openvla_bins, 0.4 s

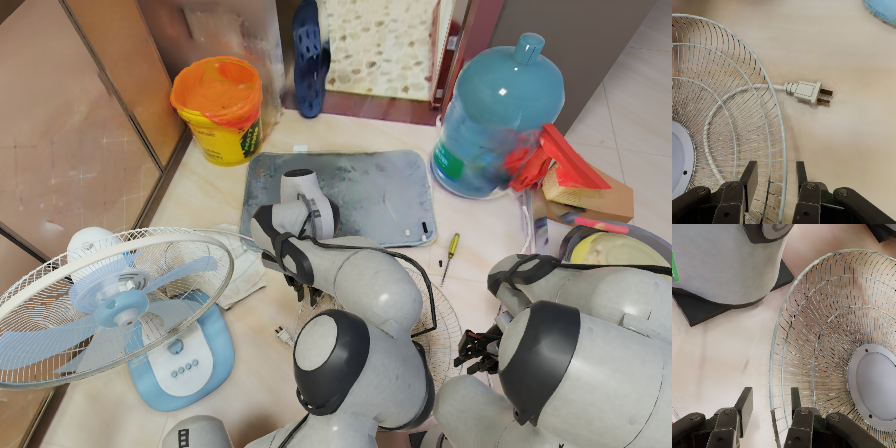R 305 337 965, -52 65 56, -82 -56 -12, 35. L -75 195 1061, 1 87 49, -87 -24 44, 35. Camera 1080, 0 -52 -86

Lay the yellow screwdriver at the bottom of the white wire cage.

133 116 114 128 128 128 101 128 125 125 128 128 128 100
